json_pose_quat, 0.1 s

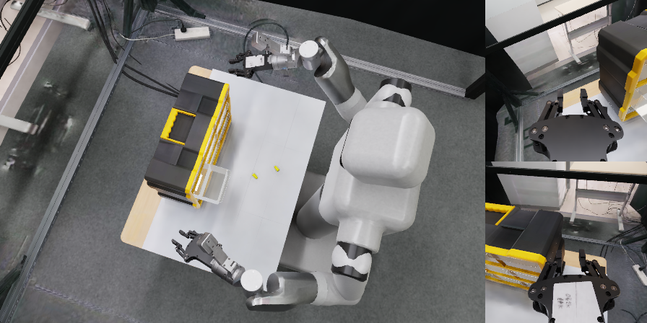R 479 -280 338, 91 26 -30, 28 -96 1, 28. L 442 301 315, 95 -21 -24, -27 -93 -25, 27. Camera 234 328 1438, 9 -27 -96, -95 -33 0
{"right": {"position": [0.479, -0.280, 0.338], "rotation": [0.081, -0.799, -0.116, -0.584], "gripper": 0.028}, "left": {"position": [0.442, 0.301, 0.315], "rotation": [0.015, -0.764, 0.185, -0.618], "gripper": 0.027}}

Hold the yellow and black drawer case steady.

{"right": {"position": [0.493, -0.234, 0.344], "rotation": [0.080, -0.802, -0.116, -0.581], "gripper": 0.000}, "left": {"position": [0.410, 0.264, 0.275], "rotation": [0.094, -0.732, 0.264, -0.621], "gripper": 0.000}}
